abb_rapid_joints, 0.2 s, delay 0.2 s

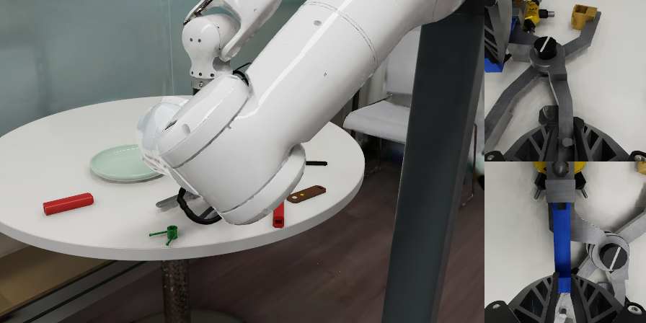R joints 14 -94 -54 -74 -106 -29 -36, 426 17 48, -1 4 -100, -99 -15 1, 14. L joints 68 -40 -38 -98 -20 20 -42, 354 63 15, 12 -69 -71, -98 -18 0, 12. Camera -180 770 465, 53 -75 -39, -82 -58 0
T_ROB_R: MoveAbsJ [14.1,-93.8,-54.5,-73.9,-105.7,-29.0,-36.1], vmax, fine, tool0;
T_ROB_R: g_MoveTo 14.1;
T_ROB_L: MoveAbsJ [68.2,-39.9,-38.0,-98.4,-20.0,20.2,-41.9], vmax, fine, tool0;
T_ROB_L: g_MoveTo 12.1;

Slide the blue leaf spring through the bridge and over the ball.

T_ROB_R: MoveAbsJ [14.6,-93.5,-54.9,-74.9,-106.0,-29.4,-35.6], vmax, fine, tool0;
T_ROB_R: g_MoveTo 0.0;
T_ROB_L: g_MoveTo 0.0;
